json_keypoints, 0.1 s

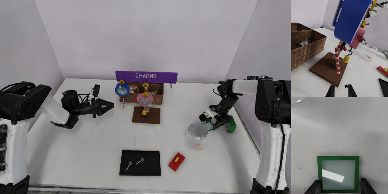R 394 -365 14, -9 24 -97, 94 35 0, 52. L 411 154 117, 27 -96 -4, -90 -27 34, 16. Camera -163 -11 691, 75 0 -67, 2 -100 2
{"right": {"points": [405.5, -394.4, 129.9, 360.5, -377.9, 14.1, 428.4, -352.7, 14.0]}, "left": {"points": [379.1, 269.8, 122.5, 394.8, 149.4, 123.4, 427.4, 159.0, 111.1]}}

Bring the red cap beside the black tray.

{"right": {"points": [404.1, -395.1, 131.0, 359.7, -378.4, 15.6, 424.0, -354.8, 14.6]}, "left": {"points": [379.1, 269.8, 122.5, 394.8, 149.4, 123.5, 427.4, 159.0, 111.3]}}
